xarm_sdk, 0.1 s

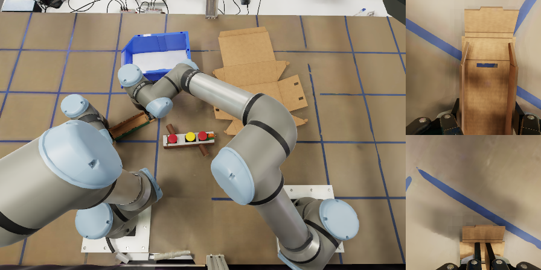R 431 278 27, -1 0 -100, -86 -51 0, 8. L 333 445 12, 0 0 -100, 85 53 0, 56. Camera 28 52 959, 31 -1 -95, 0 -100 1
right.set_servo_cartesian([431.0, 278.2, 27.2, 179.9, 0.4, -59.2])
right.set_gripper_position(79)
left.set_servo_cartesian([332.9, 444.7, 11.6, 179.9, -0.1, 122.0])
left.set_gripper_position(543)

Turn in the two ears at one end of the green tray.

right.set_servo_cartesian([431.6, 277.4, 37.8, 179.9, 0.4, -59.1])
right.set_gripper_position(82)
left.set_servo_cartesian([332.8, 444.7, 11.5, 180.0, -0.1, 122.1])
